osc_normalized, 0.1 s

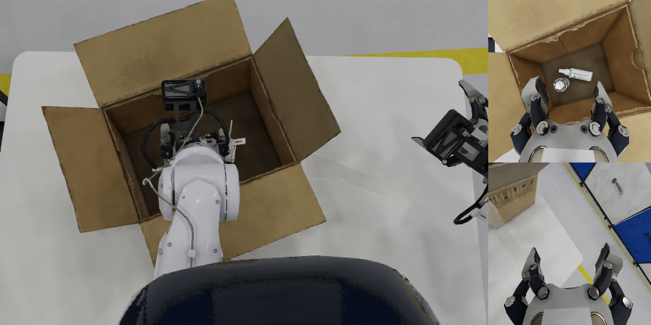R 549 -319 260, 79 46 -41, 61 -61 51, 107. L 549 88 199, 62 9 -78, 2 -100 -9, 87. Camera 247 17 1089, 27 -2 -96, -6 -100 0

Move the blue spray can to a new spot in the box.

[0.000, 0.000, 0.000, 0.000, 0.000, 0.000, -1.00, -0.019, 0.075, -0.040, -0.033, 0.040, 0.093, -0.49]
